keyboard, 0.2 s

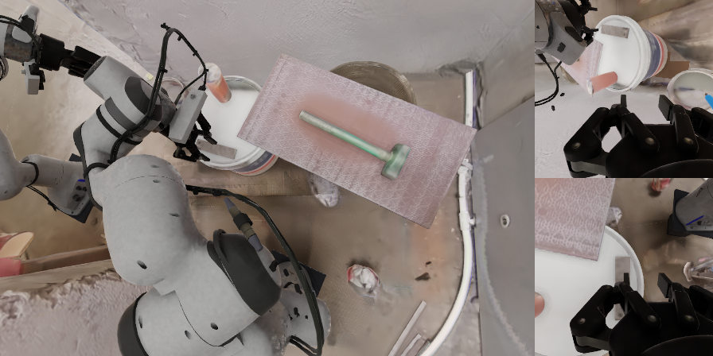R -317 758 208, 34 90 -28, -30 -17 -94, 52. L -559 642 404, 63 77 -6, -77 64 8, 56. Camera 1150, -19 97 16, 98 19 0

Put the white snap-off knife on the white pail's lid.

R> d3 r20 s27
